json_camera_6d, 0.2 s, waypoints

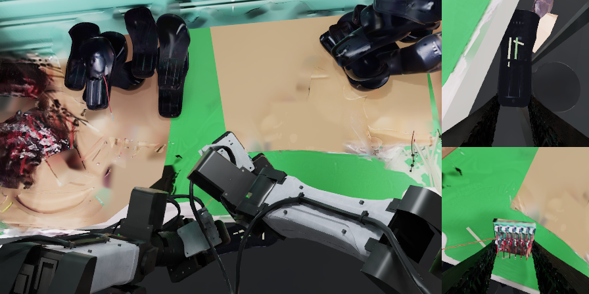R 49 56 855, 2 -15 99, 80 -59 -10, 54. L -25 190 896, 62 14 77, 34 84 -43, 43. Camera 850, -9 -35 -93
{"right": {"position": [0.049, 0.056, 0.855], "rotation": [-0.596, -0.795, -0.110, 0.803, -0.587, -0.103], "gripper": 0.054}, "left": {"position": [-0.025, 0.190, 0.896], "rotation": [0.704, -0.531, -0.472, 0.342, 0.836, -0.430], "gripper": 0.043}}

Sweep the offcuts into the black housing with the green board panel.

{"right": {"position": [0.060, 0.089, 0.854], "rotation": [-0.597, -0.799, -0.065, 0.801, -0.590, -0.105], "gripper": 0.014}, "left": {"position": [-0.024, 0.190, 0.896], "rotation": [0.704, -0.531, -0.472, 0.341, 0.835, -0.431], "gripper": 0.000}}
